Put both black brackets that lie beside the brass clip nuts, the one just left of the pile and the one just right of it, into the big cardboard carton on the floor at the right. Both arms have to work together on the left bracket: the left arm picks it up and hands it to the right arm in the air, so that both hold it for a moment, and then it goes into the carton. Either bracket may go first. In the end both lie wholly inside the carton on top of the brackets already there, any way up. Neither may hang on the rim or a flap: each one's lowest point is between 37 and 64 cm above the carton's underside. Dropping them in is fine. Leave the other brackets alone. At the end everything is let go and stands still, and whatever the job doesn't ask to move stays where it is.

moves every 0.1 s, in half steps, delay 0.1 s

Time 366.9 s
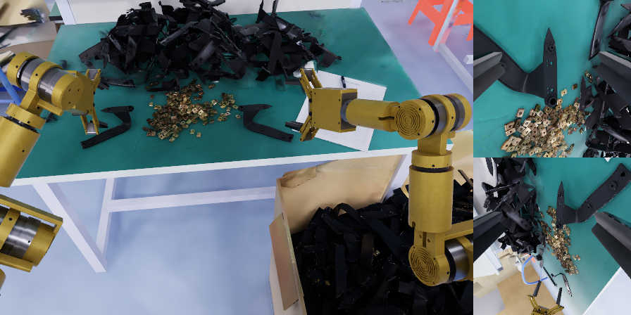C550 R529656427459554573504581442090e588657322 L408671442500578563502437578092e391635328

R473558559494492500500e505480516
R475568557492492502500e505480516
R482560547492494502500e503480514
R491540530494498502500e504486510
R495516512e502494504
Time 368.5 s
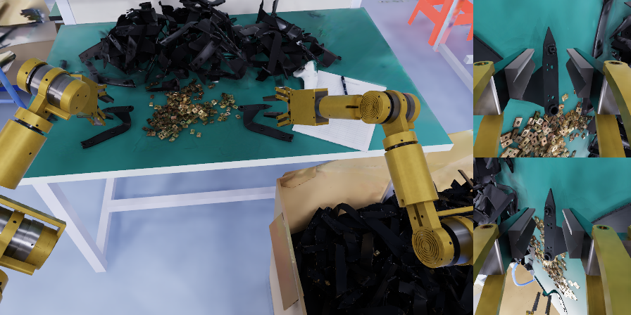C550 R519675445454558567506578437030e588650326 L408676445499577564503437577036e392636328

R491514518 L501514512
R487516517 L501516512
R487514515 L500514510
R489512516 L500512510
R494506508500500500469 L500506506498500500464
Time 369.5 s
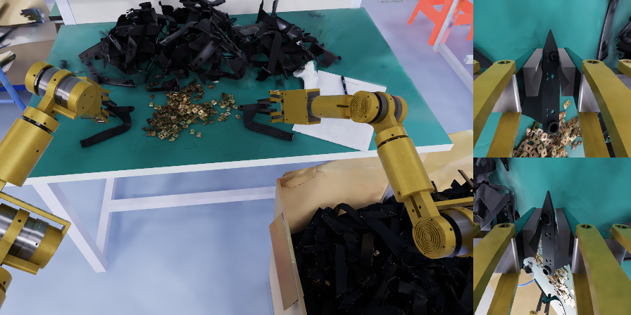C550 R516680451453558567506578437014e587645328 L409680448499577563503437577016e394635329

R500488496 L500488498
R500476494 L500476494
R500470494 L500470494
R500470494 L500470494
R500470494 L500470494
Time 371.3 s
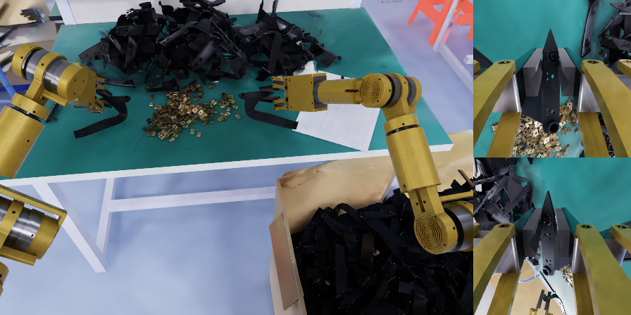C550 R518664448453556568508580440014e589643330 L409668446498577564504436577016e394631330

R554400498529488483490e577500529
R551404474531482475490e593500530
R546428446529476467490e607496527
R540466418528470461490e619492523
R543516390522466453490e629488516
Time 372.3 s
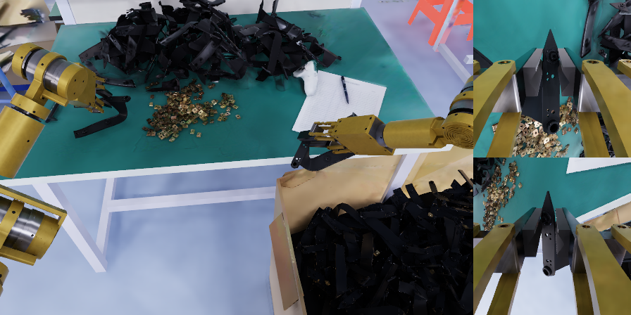C550 R544668399455569557580560490014e641638336 L409668446498577564504436577016e394631330

R653642351482476449490e595474470
R640612370484480457490e577476471
R613578399487486467490e555482476
R571544441491492482490e533490485
R529516479496498492490e512496495
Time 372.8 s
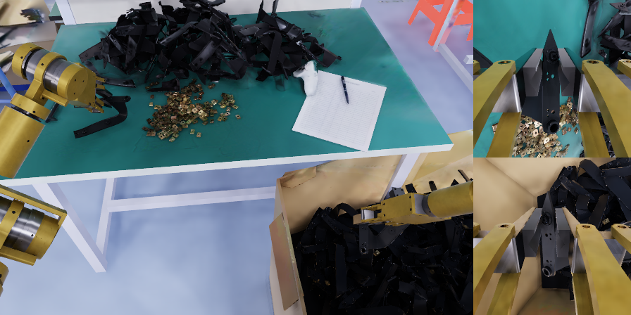C550 R575698365476589538597525502014e661633330 L409668446498577564504436577016e394631330

R508504498
hold
hold
hold
R500500500500500500531
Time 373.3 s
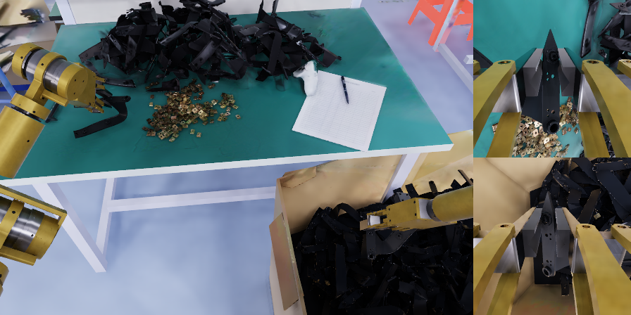C550 R578699364478590538597522502014e662632330 L409668446498577564504436577016e394631330

R500500500500500500531
R500500500500500500527
R500500500500500500509
hold
hold
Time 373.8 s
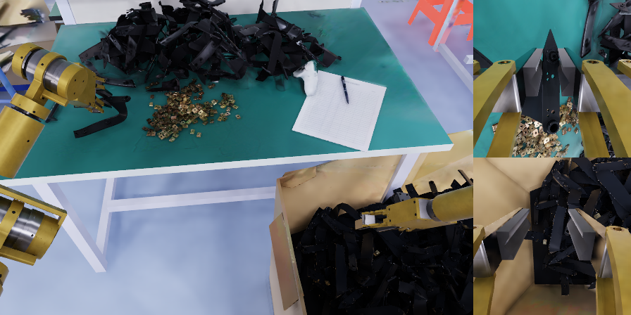C550 R578699364478590538597522502043e662632330 L409668446498577564504436577016e394631330

hold
hold
hold
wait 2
L526496503502500496490e508506500
L600480510511502484490e532522499
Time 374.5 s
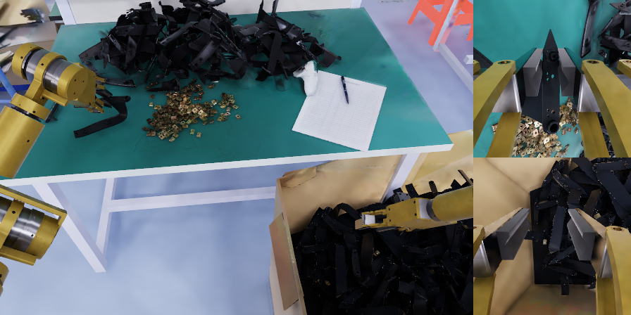C550 R578699364478590538597522502043e662632330 L409668446499577564503436577016e395632329

L688460510521506467490e558544495
L753442493526508451490e581564486
L772426468523506437490e595572476
L757412447519506429490e600572466
L709410437513504431490e590566460
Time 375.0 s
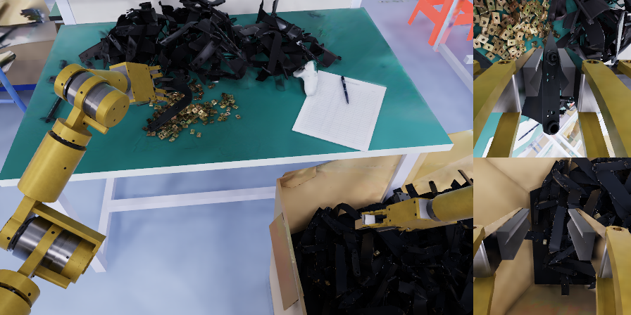C550 R578699364478590538597522502043e662632330 L460652444528558577474427564016e410643326

L647428441507502442490e572552461
L584456460502500462490e545532474
L535486482499500486490e521514489
L508498496
hold
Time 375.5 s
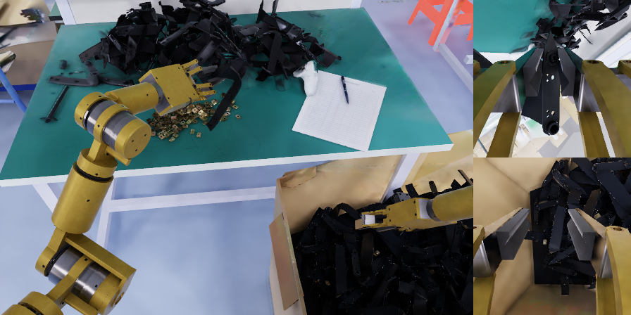C550 R578699364478590538597522502043e662632330 L486639435545541579450438560016e423653320

hold
hold
R475492513504500506500e494502504
R414470552511500519500e465510514
R340440593519502533500e425520529
R281408616526502543500e390526537
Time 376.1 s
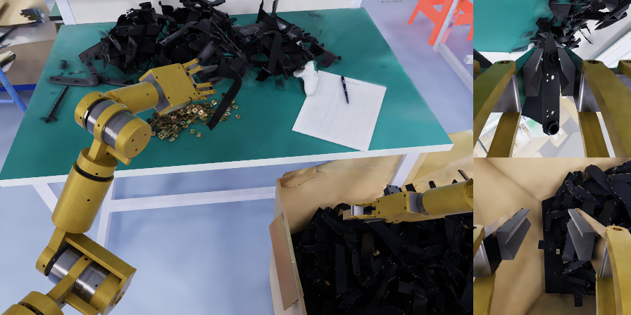C550 R566695372471585543595531503043e657633332 L487639435545541579450438560016e424652320

R251382617530500549500e366526534
R245364603530498549500e353524523
R264364578528498543500e353520511
R298376547524496537500e366514500
R345404521519496527500e396510493
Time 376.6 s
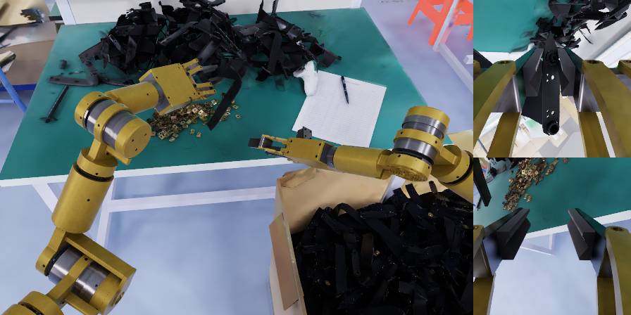C550 R507662401442552563575564516043e626639338 L487639435545541579450438560016e424652320

R406442506511496517500e434504493
R458478496504498506500e472502497
R490498498
hold
hold
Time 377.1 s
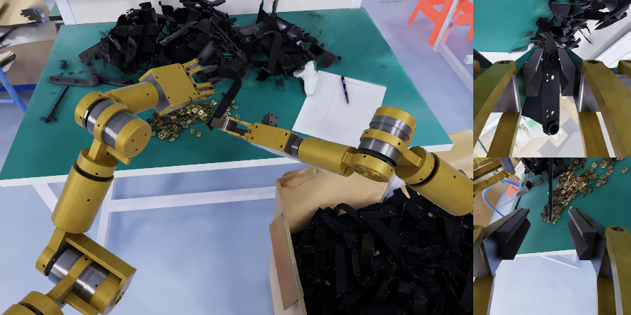C550 R491652403437541566568570522043e612640337 L487638435545541579450438560016e424652320

hold
R489506512e492502498
R464518538e470504493
R446534554e452504490
R454534540e458504490
R479518515e482504495
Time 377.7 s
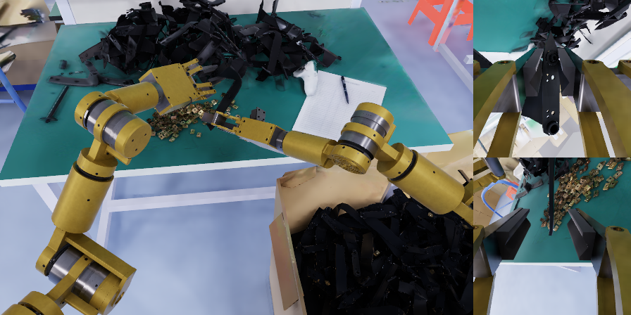C550 R484656411437541566568570521043e607640336 L487638435545541579450438560016e424652320

R494504502
hold
hold
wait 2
R500500500500500500460
R500500500500500500460
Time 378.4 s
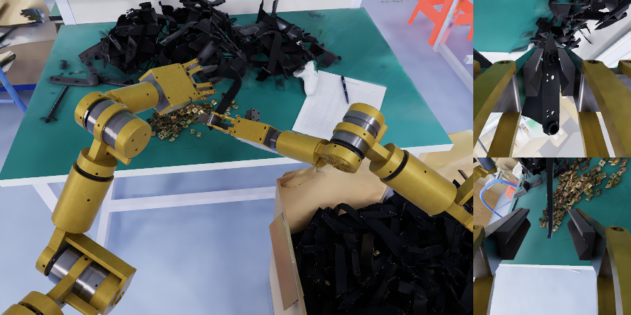C550 R482657412437541566568570521038e604640335 L487638435545541579450438560016e424652320

R500500500500500500468
R500500500500500500487
hold
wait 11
L500502500500500500525
L500500500500500500525
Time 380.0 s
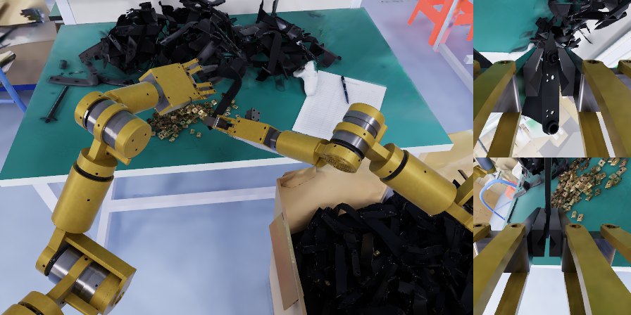C550 R482657412437541566568570521003e604640335 L487638435545541579450438560016e424652320

L500500500500500500522
L500500500502500500505
hold
hold
hold
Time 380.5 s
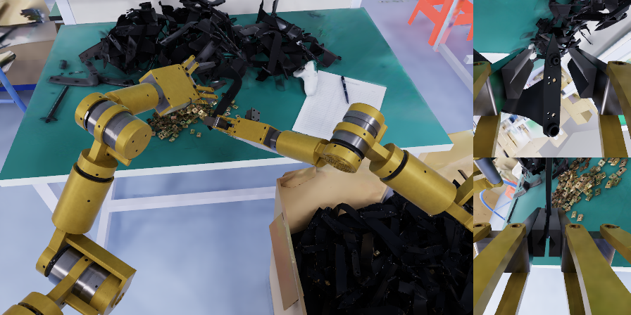C550 R482657412437541566568570521003e604640335 L486639435545541579450438560039e424653320

L496492492
L491484484
L489480481
L493486488
L493488488
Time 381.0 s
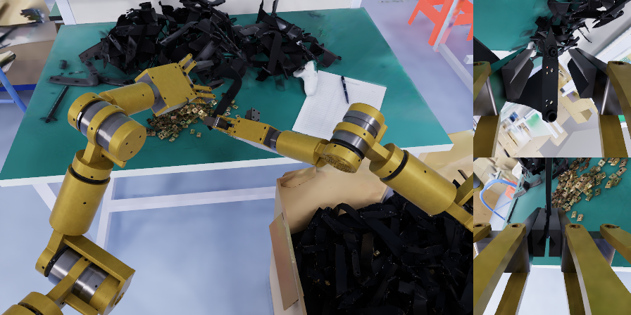C550 R482657412437541566568570521003e604640335 L485636432545540580450437560039e423653320

L491484484
L489480481
L489478481
L491482484
L496490492
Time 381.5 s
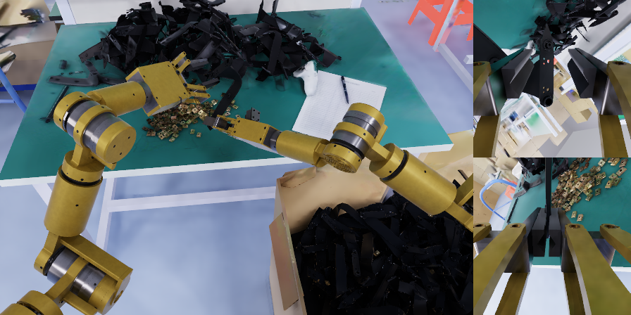C550 R482657412437541566568570521003e604640335 L483632428545540580450437560039e423652320

L498496498
hold
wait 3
R508496500502498498497e510496504
R528486497508494490497e531478513
R560476499515490479497e561454525
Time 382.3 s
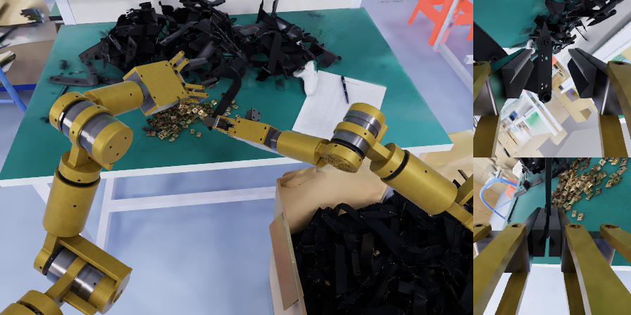C550 R483657411436541565568569523003e607638336 L482631427545540580450437560039e423652321

R596474496521486467497e591426530
R638482494522486457497e619406525
R683500490520486447497e640390512
R727520480515488441497e659382491
R766542462507494436497e668384465
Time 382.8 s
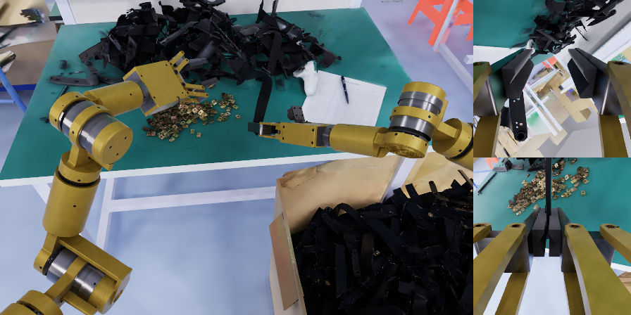C550 R514657405444554563583535543003e633619339 L482631427545540580450437560039e423652321

R791560437497496438497e671396438
R795570403485498443497e668416413
R786576373476502451497e655440397
R749576345472500461497e637466392
R699570337469500473497e615488395
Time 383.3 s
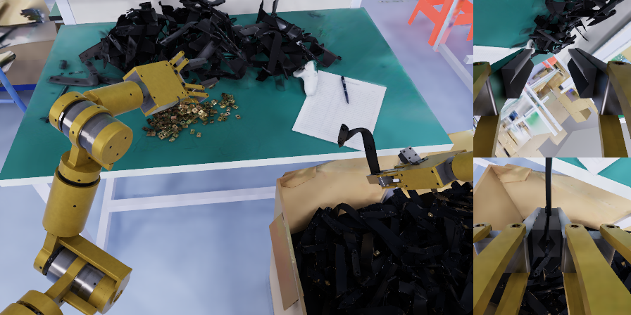C550 R585677378477583550588495548003e672598323 L482631427545540580450437560039e423652321

R647558344471500481497e586502408
R598542374476500489497e561508431
R549522424486500495497e536508456
R519506473e515504481
R504500498
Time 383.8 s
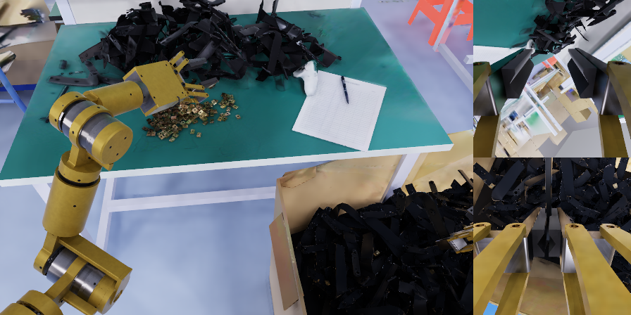C550 R613689347489594532587494550003e690597305 L482631427545540580450437560039e423652321

hold
hold
hold
R500500498500500500540
R500500500500500500540
R502500500500500500535
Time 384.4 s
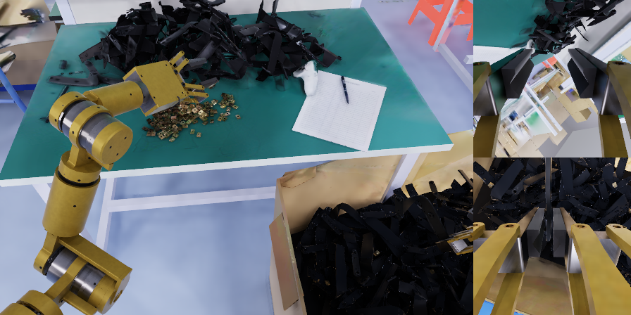C550 R614689347489594532587493550019e690597304 L482631427545540580450437560039e423652321

R500500500500500500516
hold
hold
hold
hold
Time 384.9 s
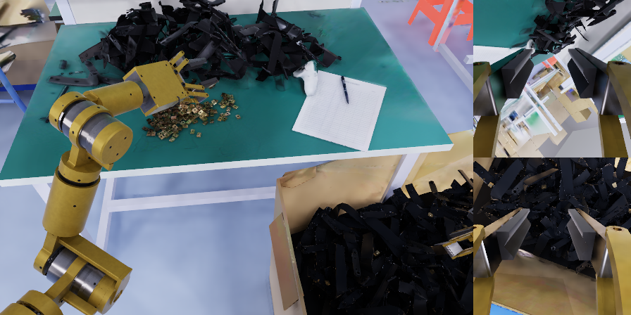C550 R614689347489594532586493550043e690596304 L482631427545540580450437560039e423652321

R500488500
R500476500
R500476500
R500476502
R500472502
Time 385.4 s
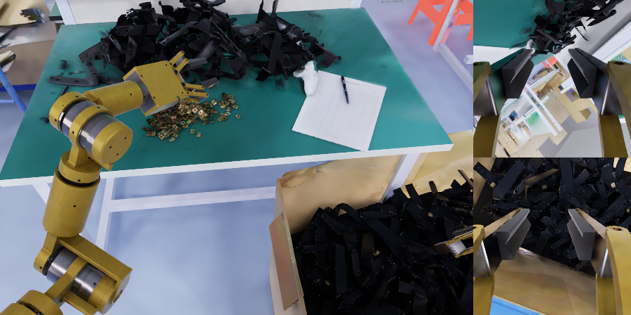C550 R614686346489594531586494550043e690595303 L482631427545540580450437560039e423652321

R498470504
R498470504e498476490
R500470502e501474488
R502478504
R500492504
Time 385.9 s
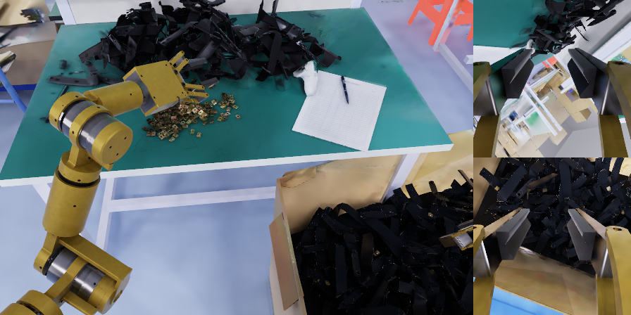C550 R614678347488594532586494550043e690592302 L482631427545540580450437560039e423652321

hold
hold
hold
hold
hold
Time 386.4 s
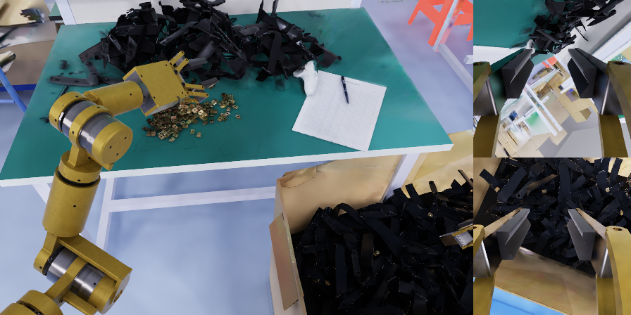C550 R614678347488594532586494550043e690591302 L482631427545540580450437560039e423652321

hold
hold
hold
hold
hold
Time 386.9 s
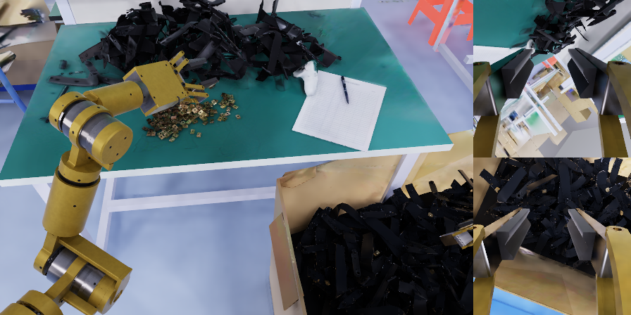C550 R614678347488594532586494550043e690591302 L482631427545540580450437560039e423652321

hold
hold
hold
hold
hold
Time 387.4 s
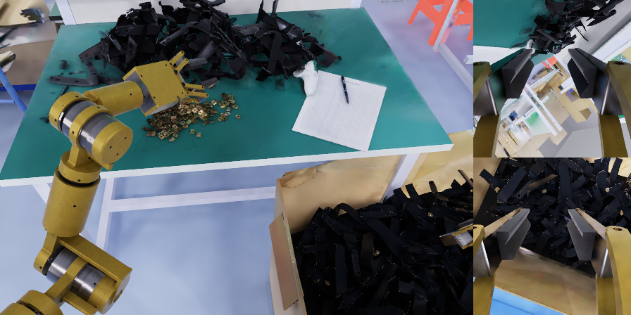C550 R614678347488594532586494550043e690591302 L482631427545540580450437560039e423652321

done
